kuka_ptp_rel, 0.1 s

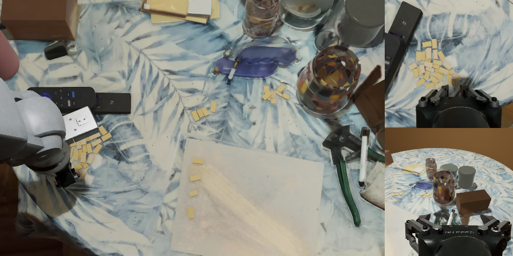R joints -121 72 70 136 20 -31 -37, 306 -330 186, 80 23 -56, 28 -96 1, 102. L joints 134 65 -37 -108 -99 19 2, 346 265 15, -1 0 -100, -89 -46 1, 25. Camera 136 31 1041, 29 0 -96, 1 -100 0

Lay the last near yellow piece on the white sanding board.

L: PTP_REL {A1 0.26, A2 0.01, A3 -0.03, A4 0.17, A5 0.01, A6 -0.06, A7 -0.03}
L: GRIP(24.4)
